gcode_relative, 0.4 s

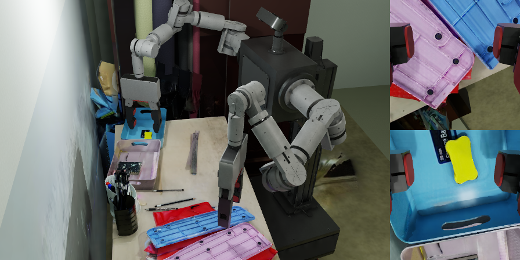R 499 -334 74, -5 -7 -100, -82 57 0, 106. L 383 431 172, 0 -1 -100, -69 -72 1, 106. Camera 874 1408 1261, -29 -77 -56, -94 35 0

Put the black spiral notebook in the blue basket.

T1 G91 G1 X-0.6 Y-0.3 Z21.8
